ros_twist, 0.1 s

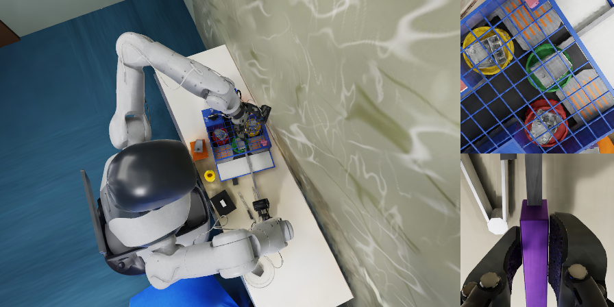R 395 -242 57, 2 13 -99, 100 -7 1, 17. L 443 155 272, 39 -32 -86, -63 -78 1, 119. Camera 227 -186 1360, 9 23 -97, 94 -33 1

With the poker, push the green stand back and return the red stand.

right_twist: {linear: {x: 0.003, y: 0.138, z: 0.000}, angular: {x: 0.00, y: 0.00, z: 0.00}}
right_gripper: {position: 0.000}
left_twist: {linear: {x: 0.000, y: 0.079, z: -0.001}, angular: {x: 0.00, y: 0.00, z: 0.00}}
left_gripper: {position: 0.120}
